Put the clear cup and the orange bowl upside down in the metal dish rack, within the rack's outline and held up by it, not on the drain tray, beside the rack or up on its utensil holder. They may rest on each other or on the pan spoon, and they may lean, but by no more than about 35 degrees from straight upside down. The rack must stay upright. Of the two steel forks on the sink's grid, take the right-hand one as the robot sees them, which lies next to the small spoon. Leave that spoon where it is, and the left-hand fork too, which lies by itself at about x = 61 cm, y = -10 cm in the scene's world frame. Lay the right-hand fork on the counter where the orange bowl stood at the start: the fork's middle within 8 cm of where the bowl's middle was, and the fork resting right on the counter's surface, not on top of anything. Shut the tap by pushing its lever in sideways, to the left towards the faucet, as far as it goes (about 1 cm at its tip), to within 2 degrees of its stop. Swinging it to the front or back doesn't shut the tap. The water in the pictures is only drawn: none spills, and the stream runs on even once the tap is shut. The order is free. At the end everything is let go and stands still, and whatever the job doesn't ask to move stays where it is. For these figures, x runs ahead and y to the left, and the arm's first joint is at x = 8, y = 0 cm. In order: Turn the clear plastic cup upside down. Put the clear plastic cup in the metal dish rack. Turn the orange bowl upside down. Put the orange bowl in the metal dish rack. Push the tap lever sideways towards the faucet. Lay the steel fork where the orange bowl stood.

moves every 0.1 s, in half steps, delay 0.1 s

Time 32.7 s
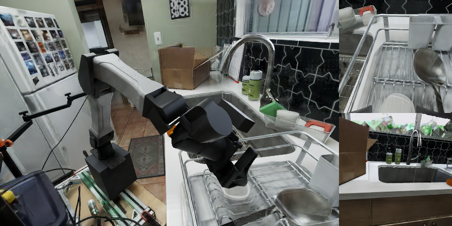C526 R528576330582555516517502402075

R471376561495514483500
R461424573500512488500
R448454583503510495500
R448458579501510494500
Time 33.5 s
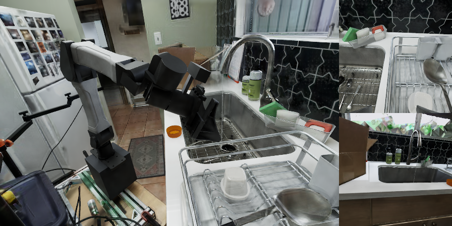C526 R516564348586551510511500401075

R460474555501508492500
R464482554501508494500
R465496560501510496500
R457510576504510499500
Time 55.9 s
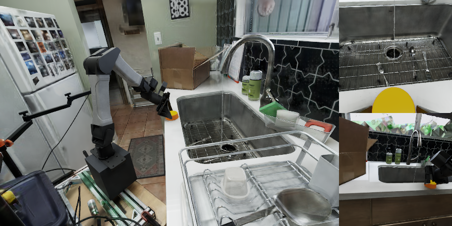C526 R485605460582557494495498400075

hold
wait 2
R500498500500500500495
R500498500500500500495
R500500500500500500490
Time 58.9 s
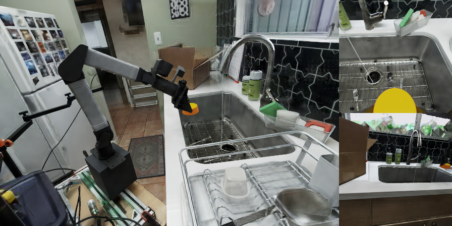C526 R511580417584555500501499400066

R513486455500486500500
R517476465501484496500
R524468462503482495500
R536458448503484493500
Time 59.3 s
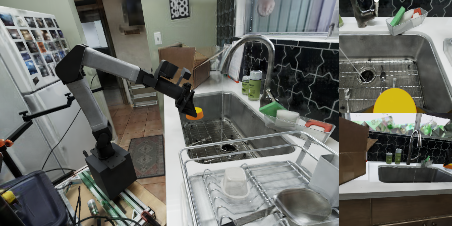C526 R514580409583556503504499400066

R529462463503486491500
R525472468501484496500
R526482461502484500500
R538476445502484498500
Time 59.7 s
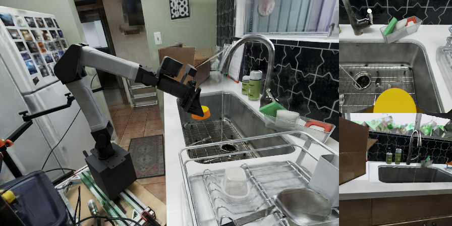C526 R520574399584554505507499400066

R528482461502486498500
R527486467500484500500
R531486465502484502500
R541480451502484500500
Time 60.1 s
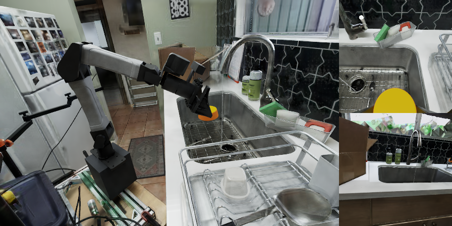C526 R526571388584553508509499400066

R529484463502488498500
R529484467500486498500
R535486462502486500500
R545480450502486498500
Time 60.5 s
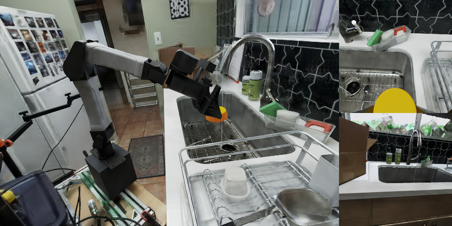C526 R533567379584552510512500401066

R532486461502490498500
R531488463502488498500
R534490458502488500500
R542488447502488498500
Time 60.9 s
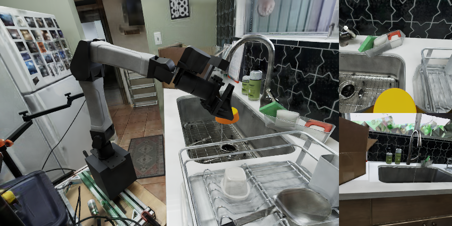C526 R539565370585552513515500401066

R530494457500492498500
R528494457502492498500
R531496455502490500500
R542496443502490498500
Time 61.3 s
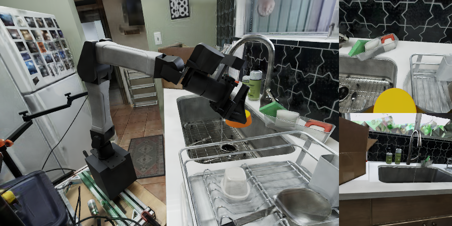C526 R543563362585551514516500401066

R527500455502492498500
R525506454502492498500
R526506449502492500500
R537506440502490498500
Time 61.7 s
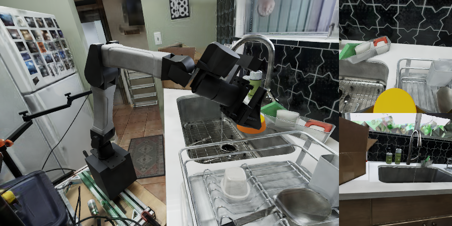C526 R549563351585550515517500401066

R523508452502494498500
R521522454502492500500
R523532454502488502500
R532540444502486500500
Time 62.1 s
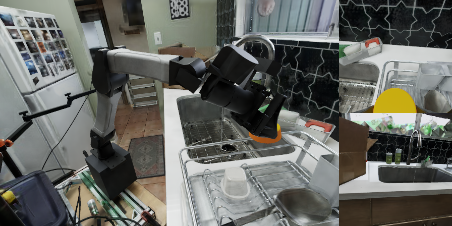C526 R553564341585550516518500402066

R520538460502490502500
R517556477501488504500
R521566493499484506500
R528578498499480506500
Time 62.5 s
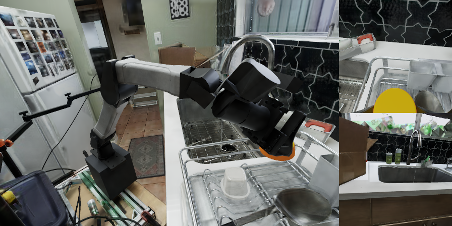C526 R556571333584552518522500402066

R519566503501484506500
R515570508501484506500
R514560514499486504500
R516556514499486504500
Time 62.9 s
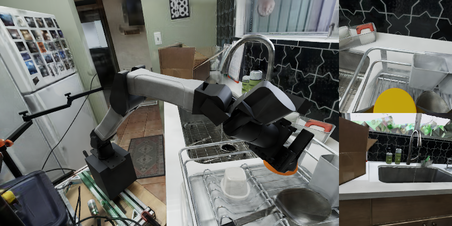C526 R559582332580555523528500404066

R514556514499488504500
R513544516501490504500
R509538519502490502500
R509532519502492500500
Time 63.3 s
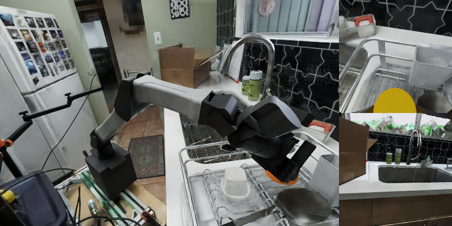C526 R560589332578557525530500405066

R507530521502492500500
R503538522503494504500
R500548524505494505500
R498554525505494507500
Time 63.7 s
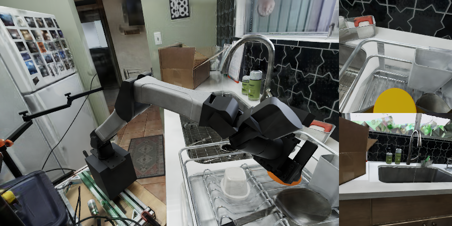C526 R561588331580555524531497405066

R496560527507494509500
R496558527507494509500
R496554527507494507500
R496548527507494507500
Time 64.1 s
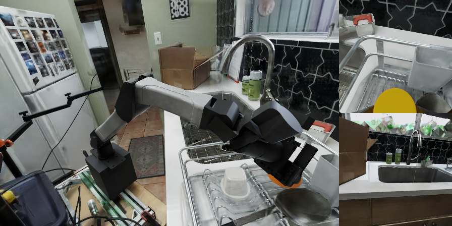C526 R561591331580555525531497405066

R496542527505494507500
R496538527505494507500
R496538525505494507500
R496538527507496507500
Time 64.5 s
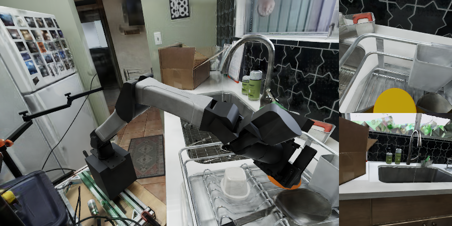C526 R561592332579556525532498405066

R496534525505496507500
R499526516505498505500
R499512506
hold
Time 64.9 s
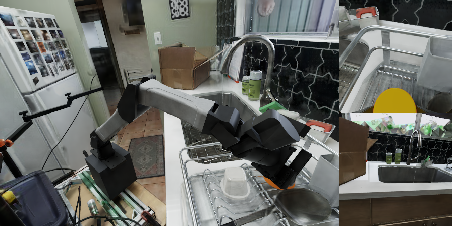C526 R561597335577557528534500406066

R497496496
R497496496
R497496496
R497496496
R497496496
R497496496
R497496496
R497496496
R500496498
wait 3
R500496498500500500514
R500496498500500500509
R500496500500500500507
